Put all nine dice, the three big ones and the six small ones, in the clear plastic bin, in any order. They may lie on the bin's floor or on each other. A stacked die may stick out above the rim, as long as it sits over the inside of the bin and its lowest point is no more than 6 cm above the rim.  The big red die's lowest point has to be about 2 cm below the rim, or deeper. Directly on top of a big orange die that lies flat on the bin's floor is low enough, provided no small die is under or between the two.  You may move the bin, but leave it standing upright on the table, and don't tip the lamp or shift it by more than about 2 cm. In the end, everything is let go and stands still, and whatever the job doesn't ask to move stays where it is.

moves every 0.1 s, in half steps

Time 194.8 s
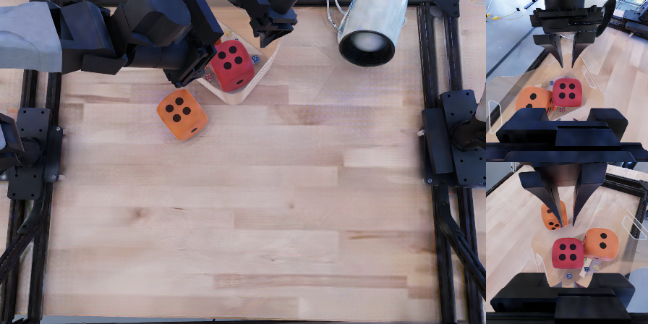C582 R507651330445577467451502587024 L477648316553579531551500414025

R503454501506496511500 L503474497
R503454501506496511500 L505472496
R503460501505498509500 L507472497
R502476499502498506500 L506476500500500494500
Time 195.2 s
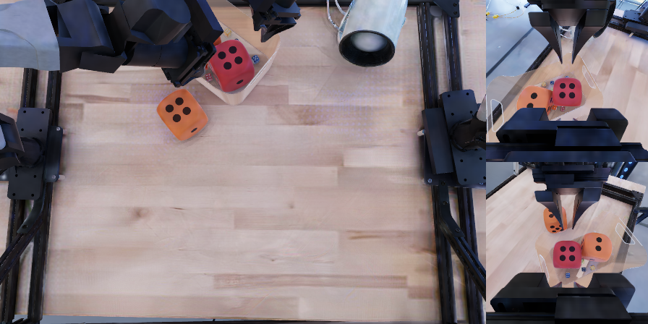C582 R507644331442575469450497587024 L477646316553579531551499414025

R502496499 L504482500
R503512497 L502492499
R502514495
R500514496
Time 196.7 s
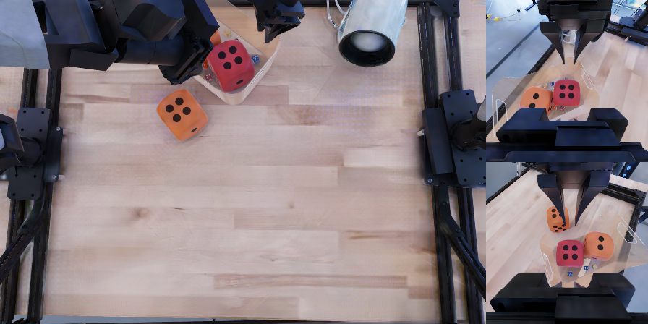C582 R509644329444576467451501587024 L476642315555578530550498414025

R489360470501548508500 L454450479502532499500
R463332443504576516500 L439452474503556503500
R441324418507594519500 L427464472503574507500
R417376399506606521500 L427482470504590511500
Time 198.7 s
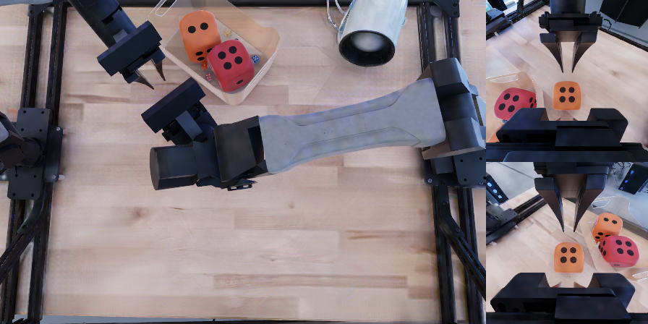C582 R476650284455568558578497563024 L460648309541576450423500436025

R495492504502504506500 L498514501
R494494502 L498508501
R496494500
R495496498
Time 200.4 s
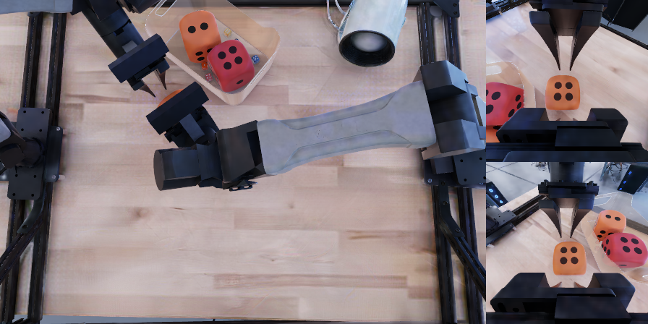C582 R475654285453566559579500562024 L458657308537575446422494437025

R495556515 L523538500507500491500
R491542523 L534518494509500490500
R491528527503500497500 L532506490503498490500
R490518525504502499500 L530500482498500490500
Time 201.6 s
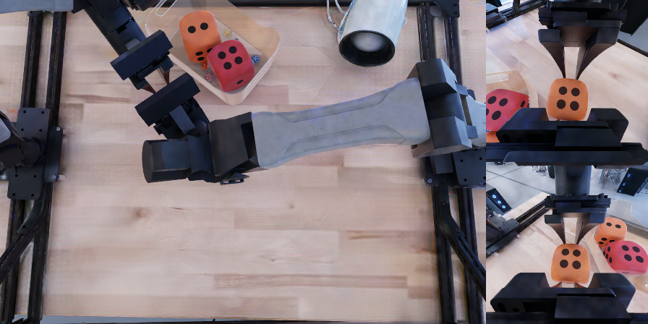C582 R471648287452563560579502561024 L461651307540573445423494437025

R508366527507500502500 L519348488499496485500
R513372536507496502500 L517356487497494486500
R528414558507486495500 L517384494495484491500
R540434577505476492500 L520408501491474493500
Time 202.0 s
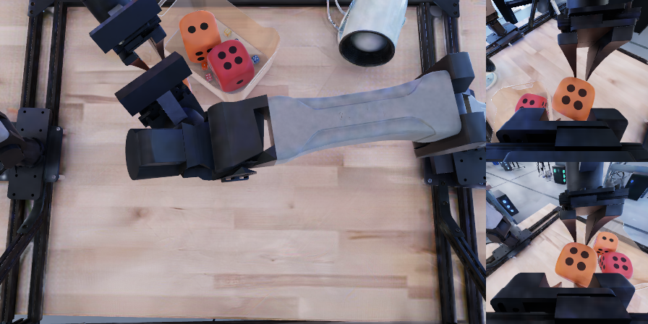C582 R470633287448562559577504564024 L464635310545574449424500435025

R548442597504466494500 L519436512490464495500
R535434604504456505500 L524454523492458495500
R520432597503448514500 L534460534496454491500
R510434588504442516500 L544462543502452489500
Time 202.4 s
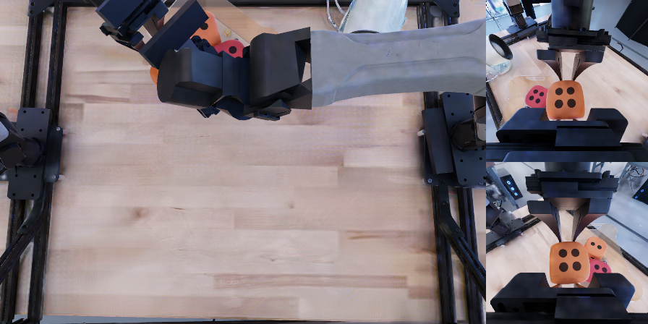C582 R481632302444569546563498578024 L465631316553573457441495419025

R507438587506440517500 L547464544504452488500
R508440589508440516500 L550466547506450487500
R510442593511440517500 L555466548506450487500
R509442591513438517500 L557466549505450485500
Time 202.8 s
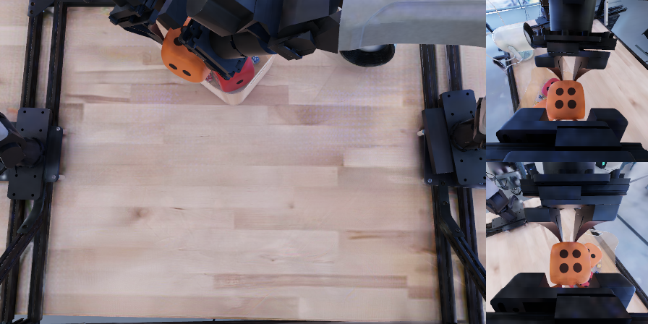C582 R486632315437572528540500592024 L468630325559576474463496407025

R508442589513438517500 L561464547506450483500
R509442586513436518500 L565464546506452481500
R508442576513442518500 L567462541506456481500
R504442562513446517500 L569462534505462479500
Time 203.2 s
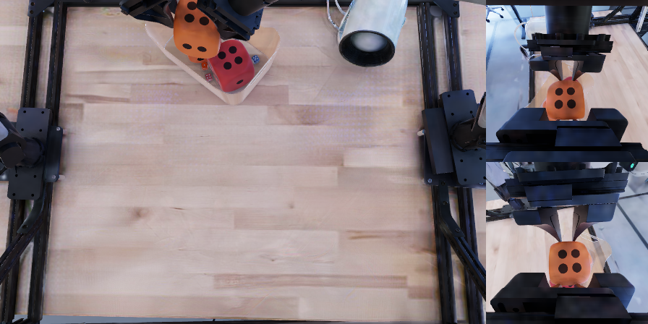C582 R491632329432573512517500599024 L470630333563577491488499401025

R496450540513458517500 L564472521505474479500
R488464519512466515500 L558484512506484481500
R484500504509476512500 L552508502504494483500
R484524497506482511500 L545530496503500486500
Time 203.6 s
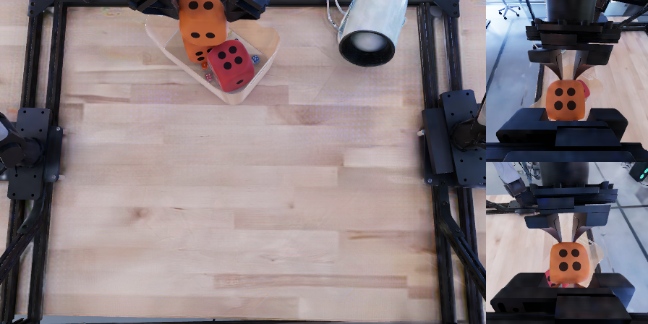C582 R493630334430572506506497600024 L472630336564577499499499400025

R487538494503488507500 L540540491504502488500
R487540494503490507500 L536538493505502490500
R505532492500494500500 L516526492503500497500
R522530491499496492500 L499520492501496504500
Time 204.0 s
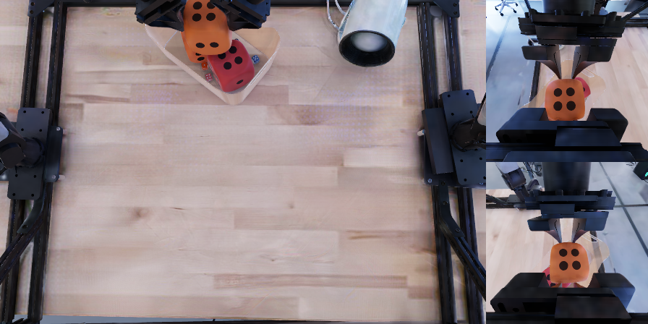C582 R493635333431573505504498600024 L472637335564577498499498400025

R522522490499496492500 L500512494
R530512489499496492500 L490504495
R540504487498496490500 L481494494501496504500
R547474489499496492500 L474464495
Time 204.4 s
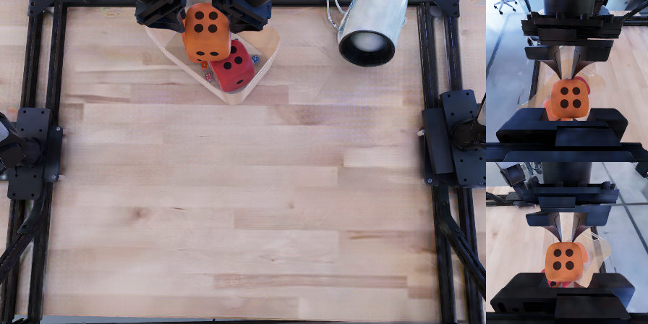C582 R494637332432573504504498600024 L472637335563578497499498400025

R551442487500496496500 L468436495503498501500
R547440489 L475434497
R538444492 L485436501509498495500
R528458494 L493454498509500495500
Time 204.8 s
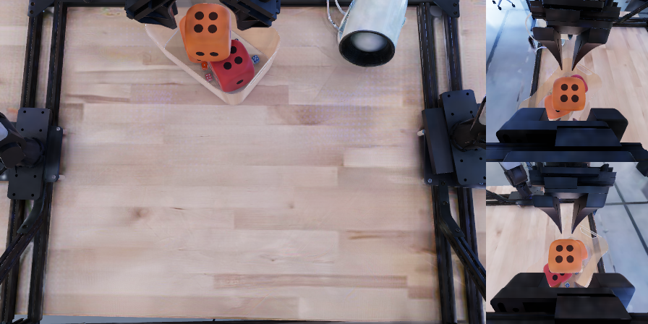C582 R498633332433574504503498600024 L468633334561579497500496400025

R523472493 L494470496507502495500
R519478493 L497472497507502495500
R511484494 L497472499507500495500
R505490496 L497474499507500495500
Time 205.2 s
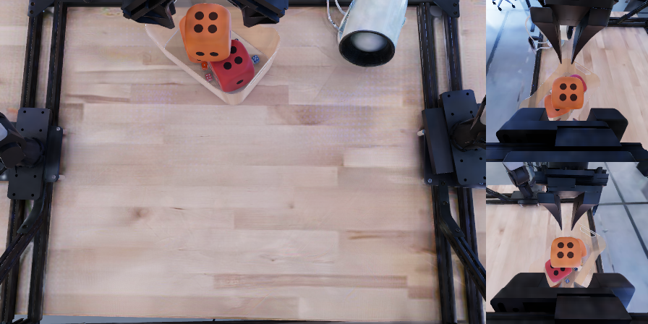C582 R501629331434575504503497600024 L468631333562579497500497400025

R499498496 L500480500505500496500
L501490502
hold
hold
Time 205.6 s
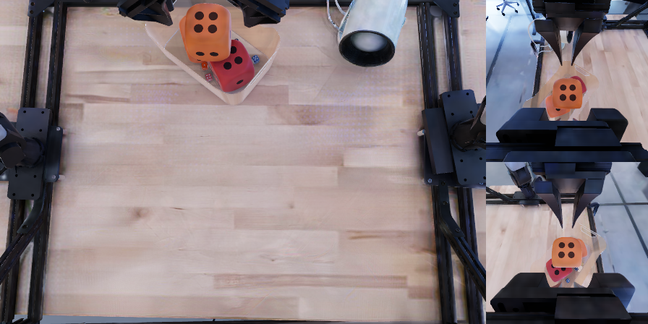C582 R501629331434575503502498600024 L468629334563578499500499400025

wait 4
L500504500
L500504500
L501504502
L499504503
R508496499 L489498500
R518490497 L480492497
R556466489498500501505 L444468489501500502506
R594444483500500500505 L410444483500500500506
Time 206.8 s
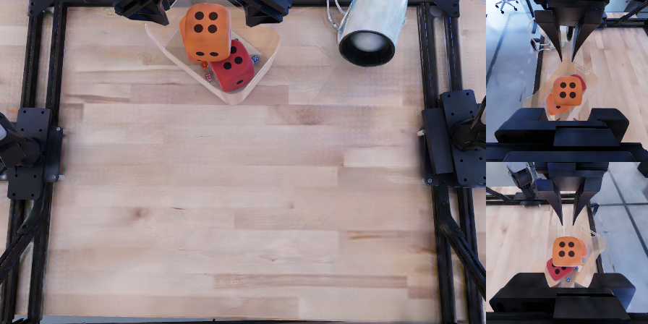C582 R502628331433574503502498600025 L466629333562579498500498400026

R625434474499500498540 L384428469501500497540
R634434469499498498537 L375430453499502498537
R613468466498496494532 L401464441494506500531
R592504465496496489511 L425500439489508504510
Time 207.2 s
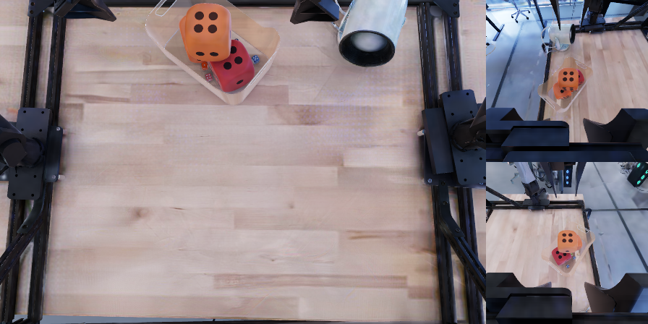C582 R519613328429570506504495600069 L449614332565576507504506400070

R560530471492496486505 L455526449485508506500
R541540478492496486500 L472530461485508506500
R527534487494498489500 L486520473488506502500
R522524491496498491500 L492514479491504499500
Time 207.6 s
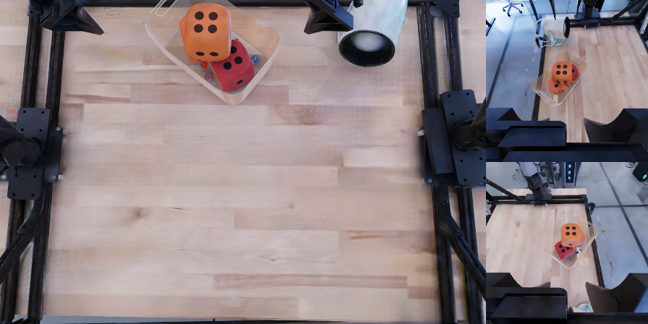C582 R524615325431573504502497600073 L444615328562578502501502400073

R519516493497500493500 L495512482493502498500
R519514493498500494500 L496512484493502498500
R517514494498500494500 L496512484493502498500
R517514494498500494500 L498508488495502498500
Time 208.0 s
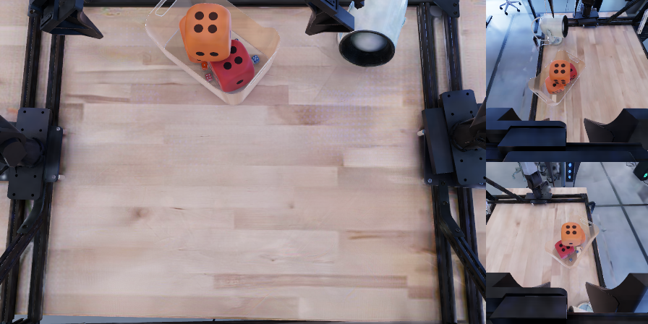C582 R525615325432573503502497600073 L443617326562579500500500400073

R515512494 L499502492
R511510496
R507506497
R504504499
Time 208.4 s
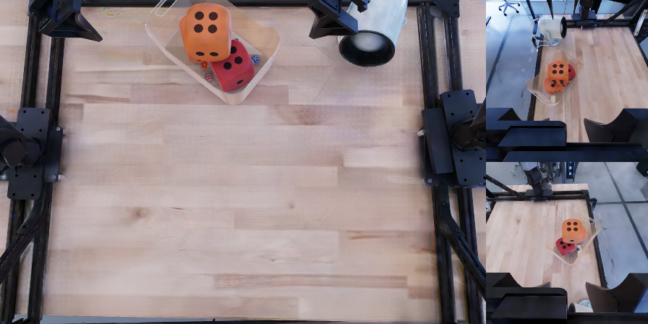C582 R527617324433575503502498600073 L443617326563578499500499400073

R501502502
hold
hold
hold
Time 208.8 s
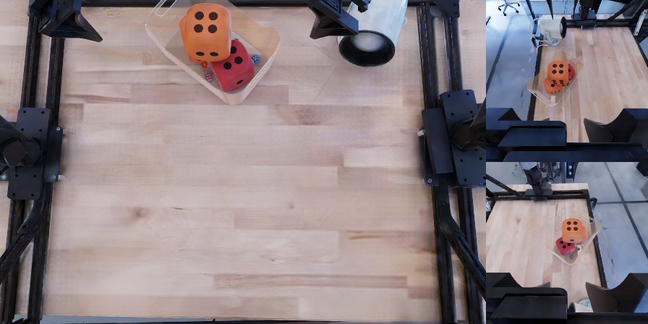C582 R527617324434575503502498600073 L443617325563578499500499400073

hold
hold
hold
hold
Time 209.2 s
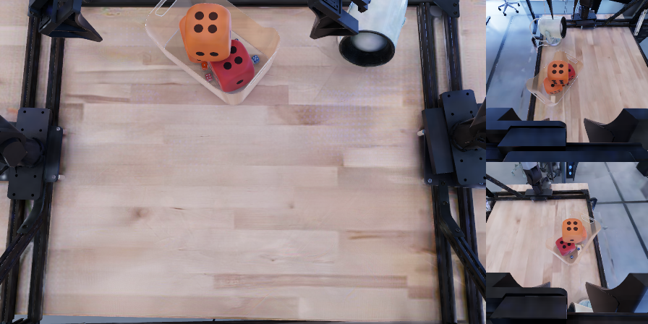C582 R527617324434575503502498600073 L443617325563578499500499400073

hold
hold
hold
hold
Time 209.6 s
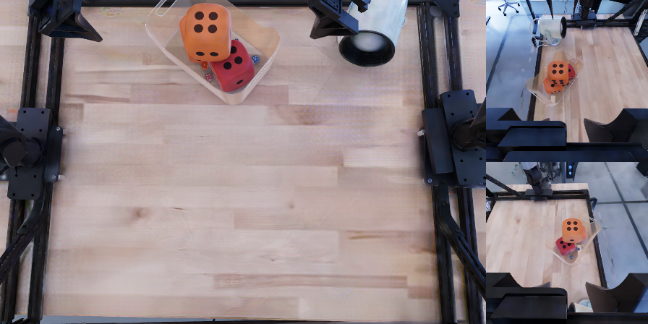C582 R527617324434575503502498600073 L443617325563578499500499400073

done
